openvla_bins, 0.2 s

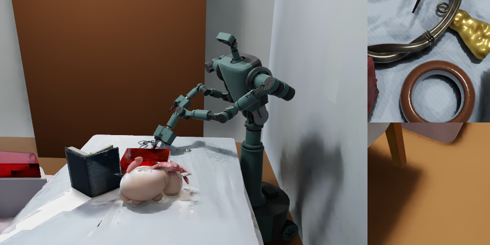R -85 -72 2386, -73 68 -3, -36 -34 87, 86. L -167 164 1944, -51 85 -10, -60 -27 75, 43. Camera 837, 0 -94 -34

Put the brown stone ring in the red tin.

128 128 128 128 128 128 255 128 128 128 128 128 127 105
